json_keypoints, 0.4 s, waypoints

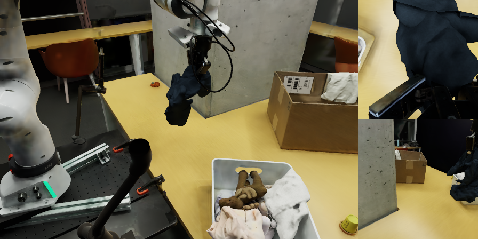R 582 16 421, -4 9 -99, 7 99 9, 16. Camera 116 -721 803, 39 74 -55, 88 -47 0
{"arm": {"points": [586.4, 4.9, 540.7, 580.5, -1.6, 419.7, 582.8, 34.1, 423.0]}}

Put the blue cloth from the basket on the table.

{"arm": {"points": [575.1, 57.6, 521.0, 572.7, 63.1, 400.7, 573.9, 82.9, 403.3]}}
